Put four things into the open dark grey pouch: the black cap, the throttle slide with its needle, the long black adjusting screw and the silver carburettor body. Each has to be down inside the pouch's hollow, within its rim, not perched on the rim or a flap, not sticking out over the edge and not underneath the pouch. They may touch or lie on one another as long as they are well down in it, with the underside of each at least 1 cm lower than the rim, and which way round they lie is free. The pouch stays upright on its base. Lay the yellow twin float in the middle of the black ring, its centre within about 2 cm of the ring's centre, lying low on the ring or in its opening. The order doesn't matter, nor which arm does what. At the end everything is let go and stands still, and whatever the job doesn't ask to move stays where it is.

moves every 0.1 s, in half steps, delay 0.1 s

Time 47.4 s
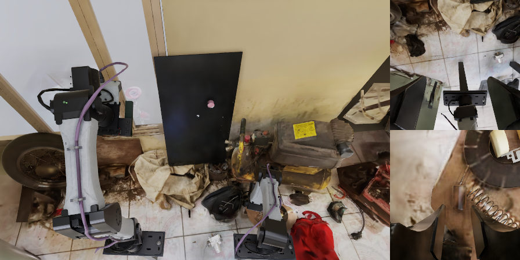C556 R599839354569569519506521402036 L438653357502589546600500496087

R503500501500500500465
R502500499500500500483
R499500498498500501485
R499500498498500501484
R499500498498500501485
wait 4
R501488508
R503476516
R502450512
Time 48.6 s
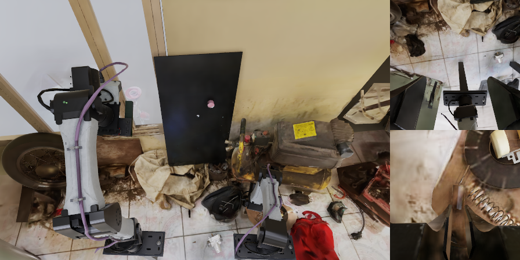C556 R599839354569569519506522403017 L438653357502589546600500496087

R502422512
R502392508
R503376510508500498490
R501362510511500496490
R502356512513500496490
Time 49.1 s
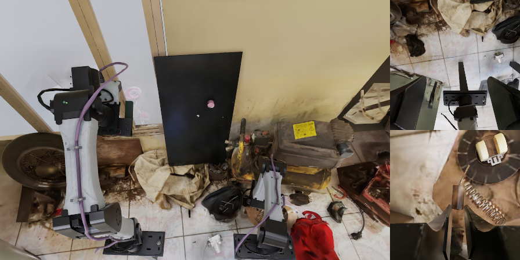C556 R598822349568572515505516401017 L438653357502589546600500496087

R479364513512496498490
R456376512508494499490
R433426515504492501490
R416470512501492502490
R418504499494494502490
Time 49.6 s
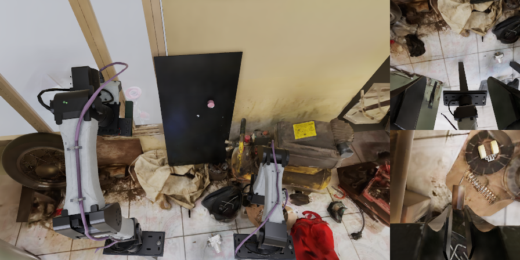C556 R588803351565572522513519403017 L438653357502589546600500496087

R423516483487498500490
R427520483487500498490
R428524485488500495490
R429526477486500494490
R433530461481500493490
